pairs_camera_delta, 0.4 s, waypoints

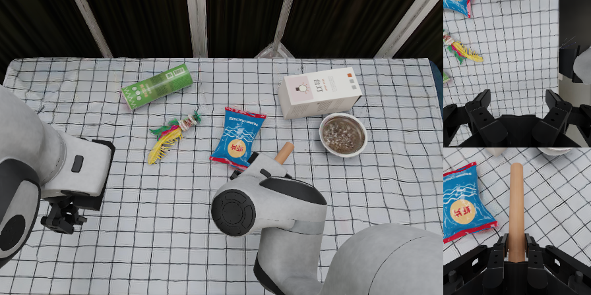R 94 98 776, 24 1 97, 80 57 -20, 25. L -236 80 550, -3 36 93, -12 92 -36, 85. Camera 846, 1 -35 -94

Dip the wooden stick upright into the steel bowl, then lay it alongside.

R: position x=+58 y=-64 z=-72 rotation rx=-18.8 ry=-11.9 rz=+17.0 grip=-25
